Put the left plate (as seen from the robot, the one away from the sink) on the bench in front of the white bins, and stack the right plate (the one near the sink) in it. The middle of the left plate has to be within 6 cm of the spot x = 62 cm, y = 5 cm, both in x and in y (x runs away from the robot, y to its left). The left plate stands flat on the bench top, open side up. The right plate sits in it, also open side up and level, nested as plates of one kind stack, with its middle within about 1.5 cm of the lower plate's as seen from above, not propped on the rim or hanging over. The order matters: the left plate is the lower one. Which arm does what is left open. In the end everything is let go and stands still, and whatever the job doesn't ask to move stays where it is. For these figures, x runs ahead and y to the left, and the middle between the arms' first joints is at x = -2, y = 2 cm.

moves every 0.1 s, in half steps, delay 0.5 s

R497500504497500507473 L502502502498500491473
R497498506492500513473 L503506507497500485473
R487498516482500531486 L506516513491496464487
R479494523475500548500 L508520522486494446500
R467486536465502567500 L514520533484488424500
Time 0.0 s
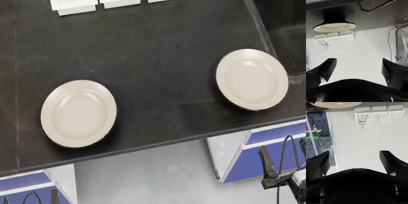C562 R578700332471507595405494471089 L433705302482519597402487484089

R457480545459504580500 L517514542486482412500
R457486557456512585500 L519508552489474406500
R459492566453520587500 L519508561489470404500
R477508577456534583500 L522510569491464407500
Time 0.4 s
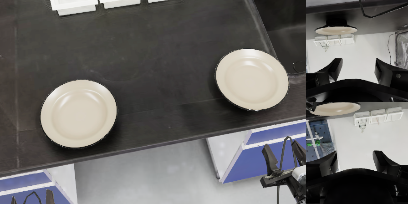C562 R577702333471511595405487472062 L434707303482524596402492484062

R492518586457544579500 L522510577493460409500
R512534590460556572500 L523512584498458414500
R522544590463560566500 L520508579502460425500
R519522563480542541500 L519502563504474444500
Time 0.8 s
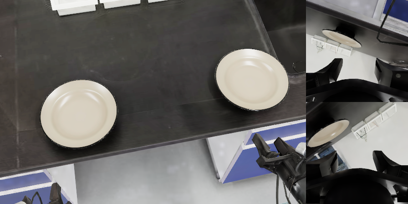C562 R569705339466526590422439488062 L437716308490546588412537471062

R525522551486542532500 L522502559505480450500
R529530550489544528500 L525508562506480448500
R532534547489544526500 L521504561507478452500
R527530540492538523500 L518500556508478457500
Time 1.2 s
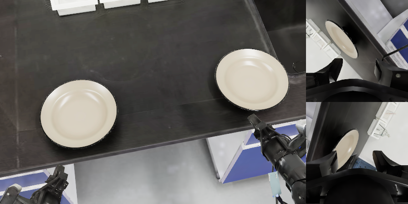C562 R568713351476542588456415529062 L441722318495557582449569448062

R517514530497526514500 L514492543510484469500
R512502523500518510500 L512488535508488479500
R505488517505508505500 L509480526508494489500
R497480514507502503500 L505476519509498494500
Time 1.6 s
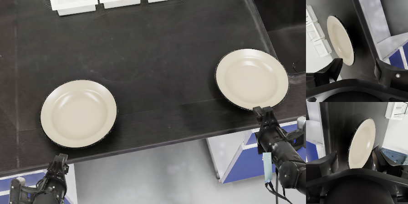C562 R573723359492553585484416551062 L444728325499561579479577440062

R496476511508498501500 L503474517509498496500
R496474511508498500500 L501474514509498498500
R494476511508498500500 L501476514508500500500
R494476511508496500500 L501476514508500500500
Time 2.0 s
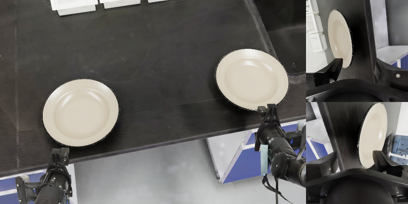C562 R577730362502558581500419558062 L446731330501562579497579438062

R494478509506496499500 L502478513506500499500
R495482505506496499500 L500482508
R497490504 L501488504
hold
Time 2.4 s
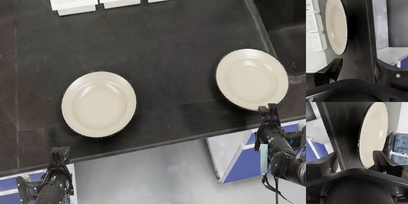C562 R577730363503558581501419558062 L446731331501561579499579439062

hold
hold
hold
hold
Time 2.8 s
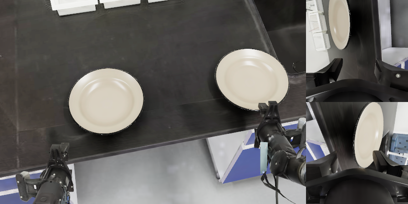C562 R577727364502556583501417556062 L446728333501559581500581441062

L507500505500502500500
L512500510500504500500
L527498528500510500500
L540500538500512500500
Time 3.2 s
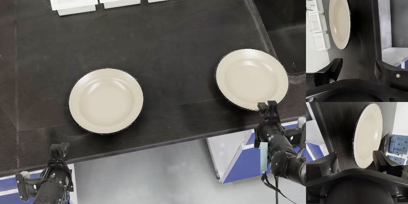C562 R576727364501555583500417555062 L446728333501559581500581441062

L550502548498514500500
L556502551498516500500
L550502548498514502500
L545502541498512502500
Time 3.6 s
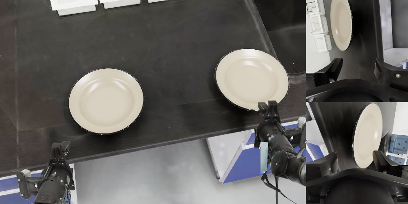C562 R576727364501555583500417555062 L448727334503558581499581442062

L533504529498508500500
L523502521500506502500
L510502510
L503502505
